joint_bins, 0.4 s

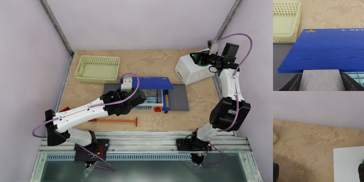R joints -18 92 82 -23 -45 -7, 459 -323 292, 78 50 -39, 41 -87 -28, 88. L joints -68 76 75 -59 -47 -53, 231 83 260, 80 -2 -60, -2 -100 0, 40. Camera -166 25 949, 50 1 -87, 0 -100 -1

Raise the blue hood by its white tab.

128 128 128 128 128 128 255 167 158 185 130 151 168 104
